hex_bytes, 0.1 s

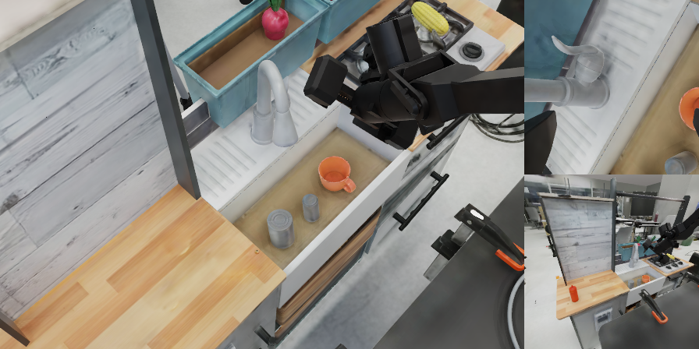R 117 714 535, -42 77 48, 82 55 -16, 78. Camera 966, 0 86 50, 100 0 0

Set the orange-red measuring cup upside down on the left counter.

7448D28977C07C3586130
